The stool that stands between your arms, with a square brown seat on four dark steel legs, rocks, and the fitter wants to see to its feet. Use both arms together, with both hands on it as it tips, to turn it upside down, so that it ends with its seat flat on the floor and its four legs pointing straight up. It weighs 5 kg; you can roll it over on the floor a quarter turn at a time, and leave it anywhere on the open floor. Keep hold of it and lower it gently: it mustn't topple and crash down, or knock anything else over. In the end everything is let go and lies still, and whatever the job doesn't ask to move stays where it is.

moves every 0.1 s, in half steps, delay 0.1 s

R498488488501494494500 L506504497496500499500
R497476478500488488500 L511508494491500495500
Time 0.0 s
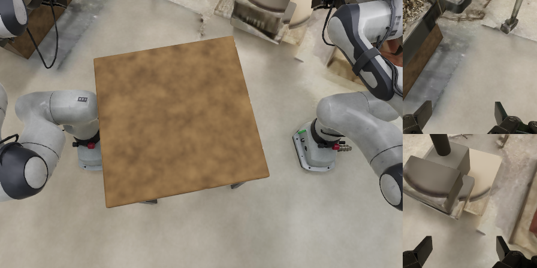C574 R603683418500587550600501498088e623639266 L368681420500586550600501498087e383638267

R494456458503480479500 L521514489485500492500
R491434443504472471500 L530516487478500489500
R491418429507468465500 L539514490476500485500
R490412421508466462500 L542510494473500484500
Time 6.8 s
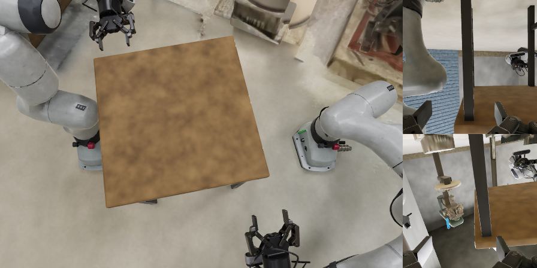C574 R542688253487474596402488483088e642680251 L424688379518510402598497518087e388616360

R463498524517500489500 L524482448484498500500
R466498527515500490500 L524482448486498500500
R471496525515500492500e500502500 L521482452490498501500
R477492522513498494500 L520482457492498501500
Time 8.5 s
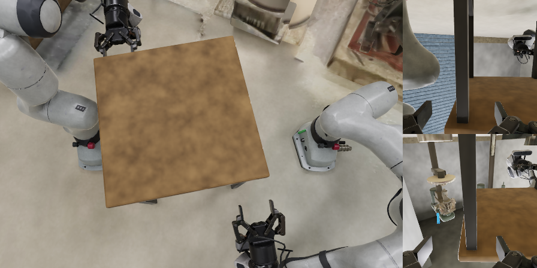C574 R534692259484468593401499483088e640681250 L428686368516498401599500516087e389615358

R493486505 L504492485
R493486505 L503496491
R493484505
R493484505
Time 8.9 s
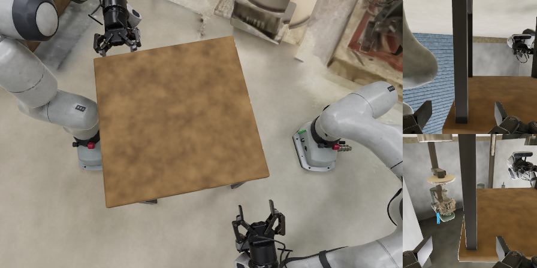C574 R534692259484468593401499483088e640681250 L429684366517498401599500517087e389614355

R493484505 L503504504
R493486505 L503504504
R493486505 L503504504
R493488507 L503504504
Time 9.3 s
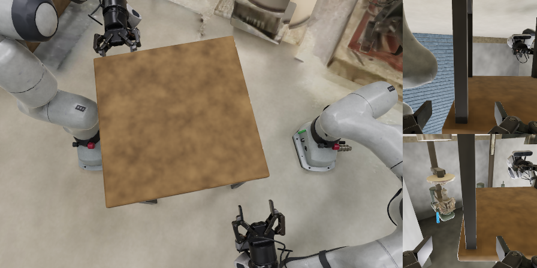C574 R534691259484467593402499483088e640681250 L429684365517498402599500517087e388614355

R497492507 L503504504
R501494504 L503504504
R502494502 L503504504
R502496500 L503504504
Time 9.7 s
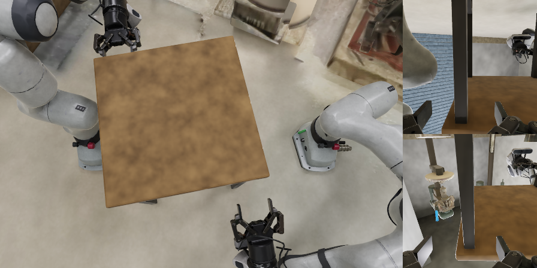C574 R533690260484465592402499483088e640681250 L429684366517498402598500517087e388614355

R502496500
hold
hold
hold
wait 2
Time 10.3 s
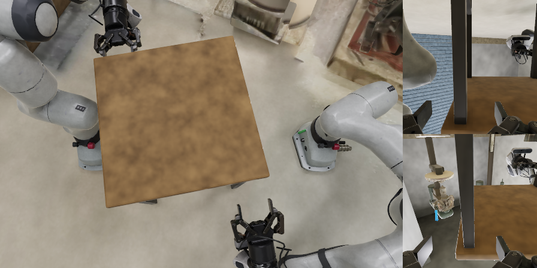C574 R533690260484465592402500482088e640681250 L429684366518499402598500518087e388614355

hold
hold
hold
hold
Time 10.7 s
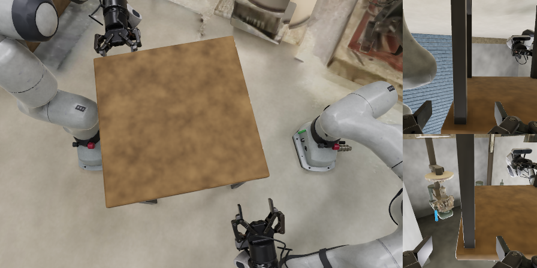C574 R533690260483466592402500482088e641680250 L429684366518498402598500518087e389614355

hold
hold
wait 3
R494494527502500500500 L496498476
R486486555504500501500 L495496450
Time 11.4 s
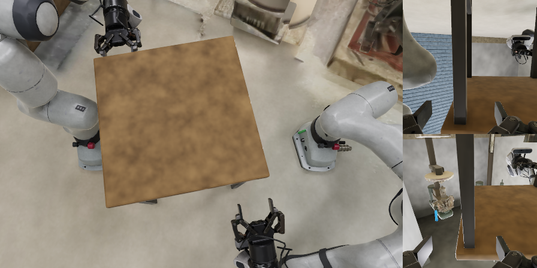C574 R533690260483466592402500482088e641680251 L429685366518498402598500518087e389614355

R481478578506498501500 L495496426500498500500
R485476585 L497496411
R490478578 L496496408504496499500
R496486553 L495496426508496499500
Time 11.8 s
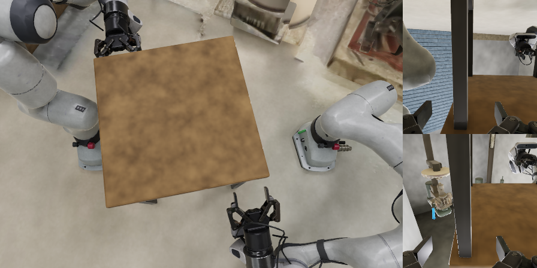C574 R530686269483462591402501483088e643679251 L429684360517495402599501517087e388613352

R498490541498496502488 L496496434508496501488
R497492533498496502488 L498498444508496501488
R497492531499496504489 L500498447506498501488
R496494529499496504500 L501500451506498501500
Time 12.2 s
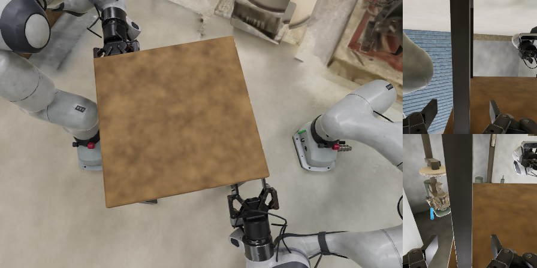C574 R529684276483462591402502483076e645676252 L429684353518496402598500518075e387611346

R496494527497496505500 L501500455
R497496519497496505500 L500500462506498501500
R498496516497496505500 L501500464506498501500
R498496516497496505500 L501500464
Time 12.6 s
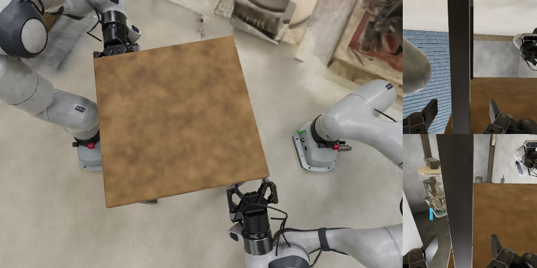C574 R528683280483461591402502483076e646675253 L430684350518496402598500518074e386611343

R496496517497496505500 L500500462
R496496515497498505500 L501500464
R497498509497498505500 L499500470
R499500504497496505500 L498502474
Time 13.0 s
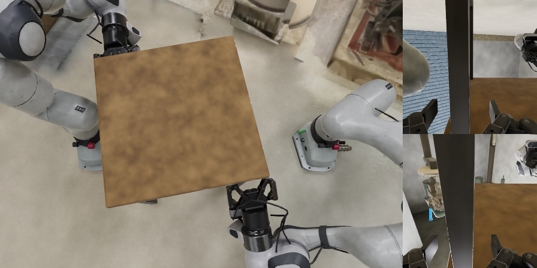C574 R528682282483461591402502483076e647674253 L430684348518496402598500518074e386611341

R498500500497496505500 L497502478
R498502500497496505500 L497502478
R498502500497496505500 L497500478
R498502500497496505500 L497500478
R500500500497496505500 L497500478
R500500500497496507500 L497500478
R500500500497496507500 L497500478
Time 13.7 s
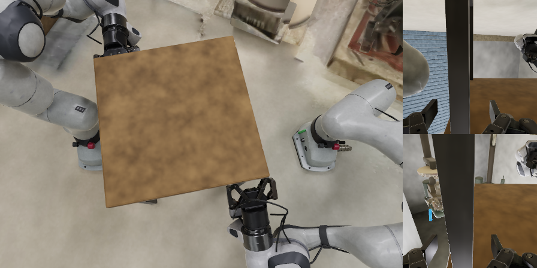C574 R528682282483462591402503483076e647674254 L430684347518496402598500518074e386610340

R500502500497496505500 L497500480
L498500486
L499500492
hold
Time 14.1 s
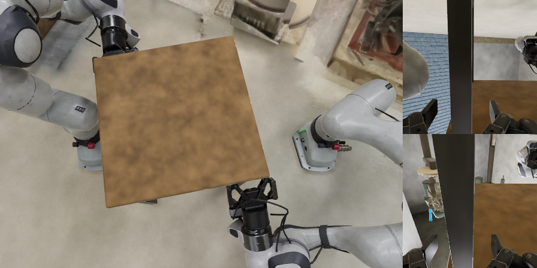C574 R528682282483462591402502482076e647674254 L430684344518499402598500518074e385610337

hold
L501500506
L501500508
L501500508
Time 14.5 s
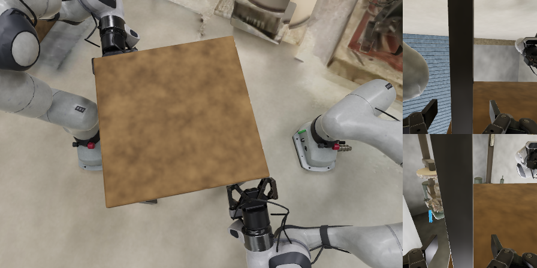C574 R528682282482462591402501481076e647673254 L430684344519500402598500519074e384610335

L501500508
L501500508
L501500508
L501500508
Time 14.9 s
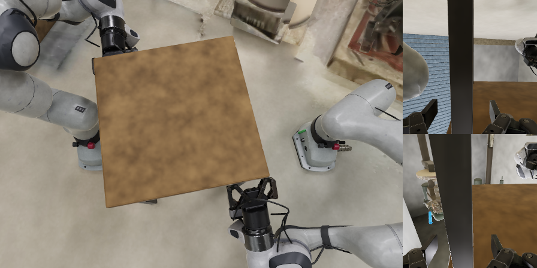C574 R528682282482463591402500481076e647672254 L430684344519500402598500519074e384610335

L501500508
L501500508
L501500508
L499500508
L499500508
L499500506
L501500506
L501500506
L501500506
R500498500502502502460 L499500506498500500460
R500498500502502502460 L499500506498500500460
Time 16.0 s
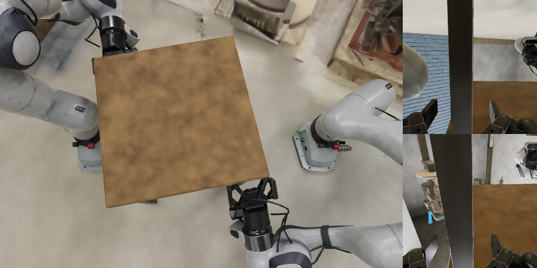C574 R528682282482463591402500481075e647672254 L430684344519499402598500519074e384610336

R500498500502502502460 L499500506498500500460
R500498500502502502460 L501498506500500500460
R500498500502502502460 L501498504500502500460
R500500500502502502468 L501498504500502500468
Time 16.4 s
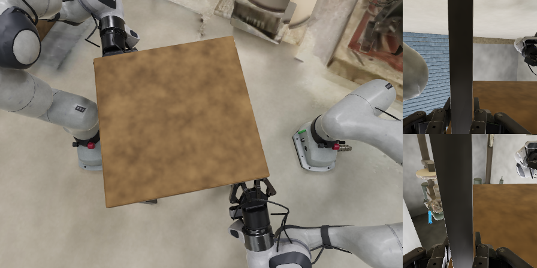C574 R528682282482463591402500481029e647672254 L430684344519499402598500519028e384610336

R498500498500502502474 L501498504500502500473
R498500498500502502474 L501498504500502500473
R498500498500502502474 L501498504500502500473
L501498504
L501498504
L501498504
L501498504
L501498504
L501498504
L501498504
L501498504
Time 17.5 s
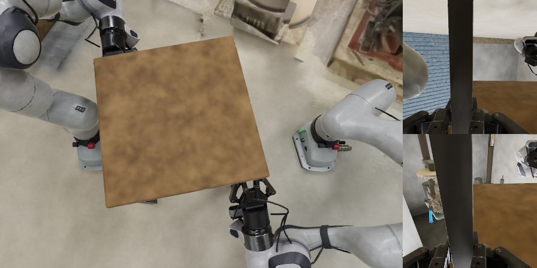C574 R528682282483462591402500481026e647672254 L430684344519499402598500519026e384610336

L501498504
L501498504
L501498504
L501498504
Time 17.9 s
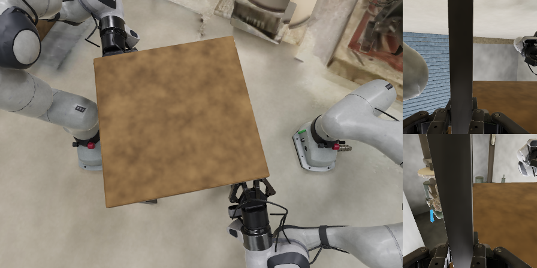C574 R528682282484462591402500482026e646673253 L430684344519499402598500519026e385610336

L501498504
L501498504
L501498504
L501498504
L501498504
R499498504 L499498508
R500496510 L500496510
R498492516502498500490 L499492518498502498490
R500486524 L498486527
R499480531506498501490 L497480533493502497490
R499472536509500503490 L494474539493502497490
R500464542510500502490 L492466544491500495490
R503456546513500504490 L490458544489500496490
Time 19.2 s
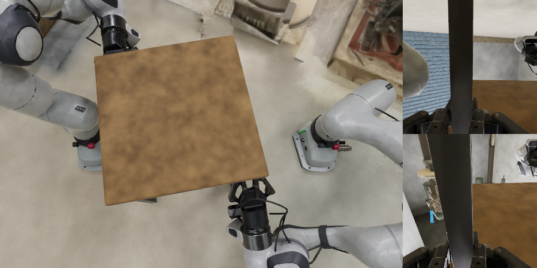C574 R528682283484462591402499482026e646673253 L430684346518498402598501518026e385610339

R505446550517500506490 L488452544489500494490
R505438550519500505490 L486444543487500494490
R507430549519500507490 L486436539487500492490
R509422547521500507490 L483430535485500492490
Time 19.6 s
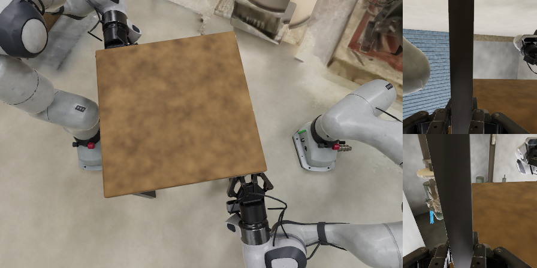C574 R527682287484461591402499482026e646673253 L430684351518496402598501518026e386611344

R511412545523500507490 L482420531484500490490
R513404543523500507490 L482412527484500490490
R512394541523500507490 L482402525484502490490
R512384539523500507490 L479394523484502490490
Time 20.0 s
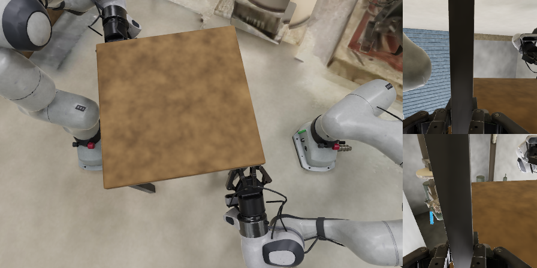C574 R527682292485460591402499483026e647673254 L430684356519496402598501519026e387612348

R516372538523500507490 L481382521486504490490
R520362537525500506490 L483374521486504490490
R526352537529500502490 L489368520490504487490
R527362528529502502490 L489376510490504487490
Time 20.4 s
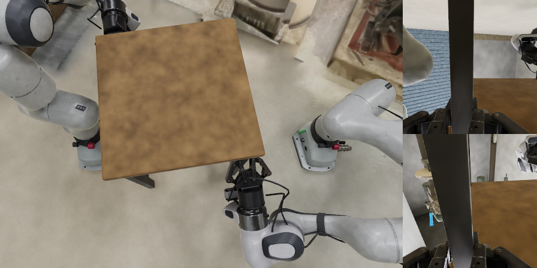C574 R526679297485461591402497482026e648672254 L430681361520496402598500520026e387613350

R534360527530502499490 L495374509490504487490
R540354526534504495490 L499370508493504483490
R537364519532504495490 L498378500492504485490
R541354520535504493490 L500372502495502483490
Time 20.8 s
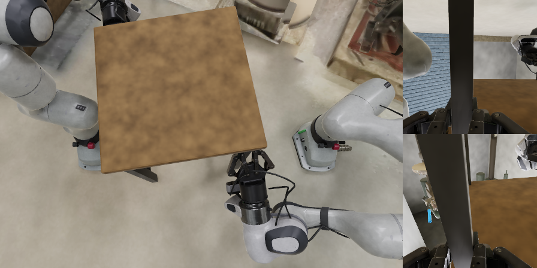C574 R527672300484458590402499482026e651670256 L431676365519498402598497519026e387613350

R545344515538504486490 L504366499503502477490
R542356510537504488490 L499374492501504480490
R546346507540506484490 L503370491506502475490
R544338497545508477490 L504368489513504468490
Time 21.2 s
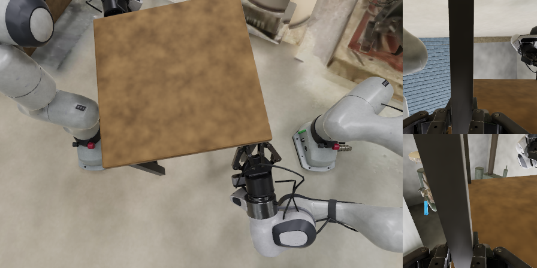C574 R529663303482455587402505482026e656667260 L434671369519501402598490519026e387612350

R537354492542508482490 L500380484512504472490
R538346486545510479490 L502374484517504467490
R536370486540510486490 L495386479510504474490
R531362479545514479490 L502386484517506467490
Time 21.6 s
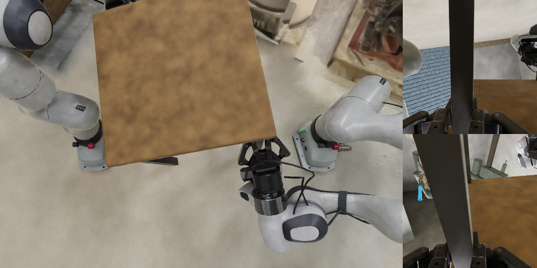C574 R531653304477450583403517484026e661662265 L437666371519507402596478517026e387612348

R530352473549518474490 L509386491523508462490
R525348466552522468490 L518392501528512455490
R520348461553526466490 L526398508531514451490
R510362460553528464490 L529412516531516449490
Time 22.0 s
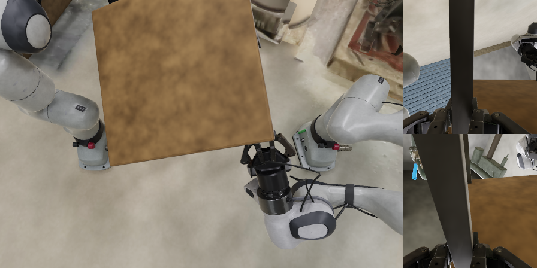C574 R530644301472444578406534491026e664659268 L441662373518517403592462510026e388612347

R502374461551530464490 L527428520530516447490
R487392466551532464490 L521440529528518447490
R476404473549532464490 L516452536528518447490
R465420483550530466490 L505458546529516449490
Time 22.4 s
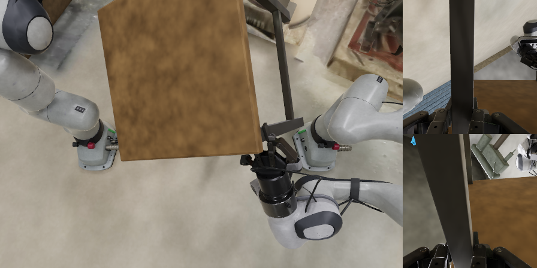C574 R526636297465439571417555506026e665656271 L448661378517529406581441496026e389612347

R458430490550530468490 L498458551531516451490
R451444497554526472490e463482485 L481456551535512452490
R448454502557524473490e461488480 L471452551537508452490
R448470504560520479490 L456448543540504456490
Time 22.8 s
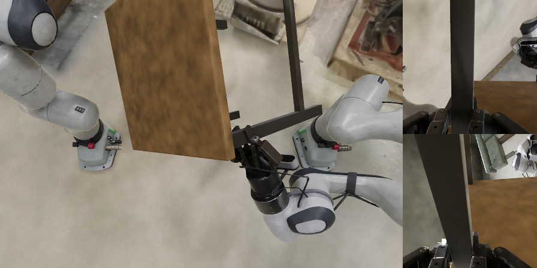C574 R516637296456438565432571521026e661652270 L450666387519541411565426480026e390613350

R452480503560516483490 L449446534540502458490
R473468496551512492490 L451440513531500467490
R481470493552510496490 L450438504532498469490
R484472490552508498490 L449438496532496469490
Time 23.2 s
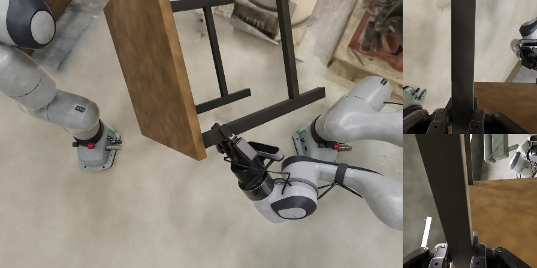C574 R505646300446437556447577536026e654652266 L446670398525552418550421465026e388612350

R490470485549506501490 L452440487530496471490
R488478490551504500490 L452444491532496471490
R485484494551502500490 L450448493534494471490
R489478494547502501490 L454448493532494471490
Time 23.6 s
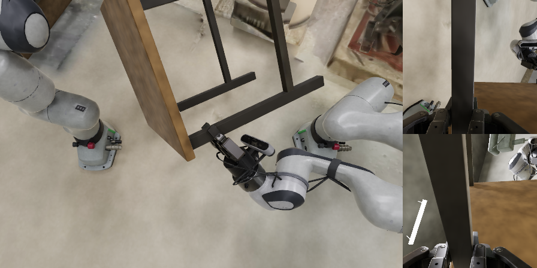C574 R499655303440436548457576548026e649653263 L442672403532560426541421454026e386611345

R490482500549502501490 L459450498534496471490
R490486503549502501490e475540471 L466452503534498469490
R496480503545502503490 L472448500532498471490
R497484507547502501490 L479450507534500469490
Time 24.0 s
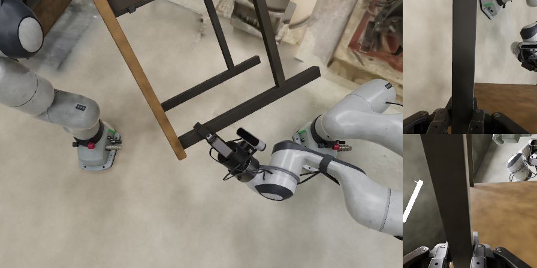C574 R493666306433438540467574559026e643655259 L439675408540565436532424443026e384610341

R498484510546502499490 L485450510535502466490
R501476508545502501490 L491446507534502469490
R498478512544504499490 L498446514533504465490
R494478515544506499490 L505444521534506460490
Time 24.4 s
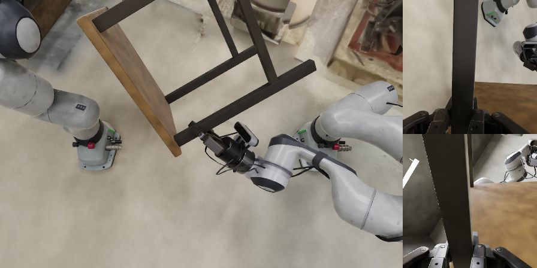C574 R488678311426443534478569569026e636658256 L437681415546569444523430432026e383610340

R496466511541506502490 L509438517531506461490
R489462520542510498490 L516438528532510457490
R482460527542512496490e478530485 L524438539531514451490
R487442520536510501490e486524488 L523432529526512458490
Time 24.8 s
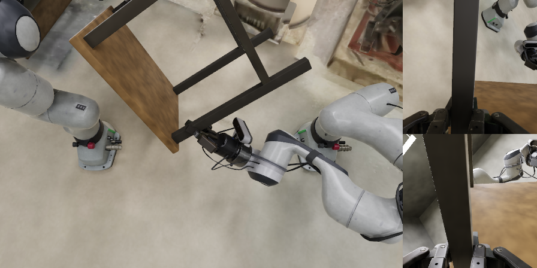C574 R484689315419450531491562578026e631662253 L438685421553569451510437423026e383610341

R482440529534512499490 L530436540523514454490
R479438536536516495490 L540434549525516450490
R486424526531512501490 L538422537520514459490
R489420536530512499490 L547422545519514455490
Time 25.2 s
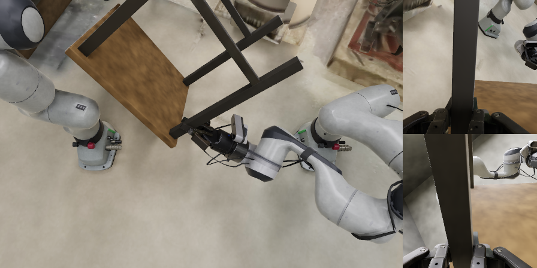C574 R480697320414460533507553584026e627663252 L440690429560565454495445417026e384612347

R492418544530512497490 L554420550519516453490
R496414539526510500490 L551416545517514455490
R503420544526510498490 L560422548517514453490
R507424549526508496490 L566428551515514451490
